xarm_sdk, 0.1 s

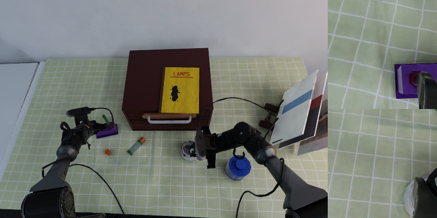R 257 -37 163, 0 64 -77, 99 12 10, 24. L 370 380 111, 57 15 -81, 22 -97 -2, 11. Camera 3 -11 945, 47 10 -88, 7 -99 -8
right.set_servo_cartesian([256.6, -36.8, 162.5, 172.6, -39.4, 101.8])
right.set_gripper_position(204)
left.set_servo_cartesian([369.5, 380.0, 110.9, -178.4, -36.0, 12.0])
left.set_gripper_position(90)

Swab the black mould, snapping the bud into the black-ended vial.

right.set_servo_cartesian([256.6, -36.8, 162.5, 172.7, -39.4, 101.8])
right.set_gripper_position(0)
left.set_servo_cartesian([374.7, 380.4, 106.6, -178.2, -30.3, 11.5])
left.set_gripper_position(0)
